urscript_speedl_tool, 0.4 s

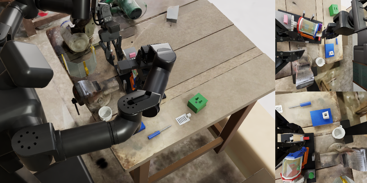R 13 1098 728, -17 98 -5, -33 -1 94, 22. L -95 1035 834, 20 85 -49, -91 -3 -42, 26. Camera 1211, 0 84 55, 100 0 0

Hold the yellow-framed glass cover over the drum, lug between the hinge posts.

speedl(in_tool([-0.003, -0.011, -0.110, -0.20, -0.11, 0.30]), a=5) # right
rq_move(200) # right
speedl(in_tool([-0.026, 0.035, -0.012, -0.07, -0.17, 0.41]), a=5) # left
rq_move(191) # left
